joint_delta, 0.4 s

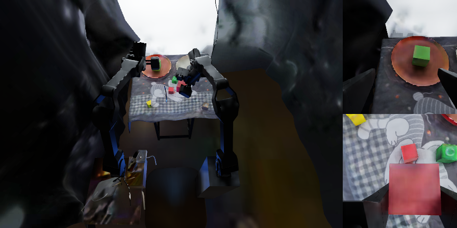R joints 15 123 101 -55 -23 -56, 434 -66 78, 12 43 -89, 96 -27 -1, 44. L joints -15 111 92 -22 -14 -10, 533 149 169, 76 4 -65, 4 -100 -2, 85. Camera -190 -25 913, 48 2 -88, 0 -100 -2

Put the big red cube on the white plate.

R481521687403521616456
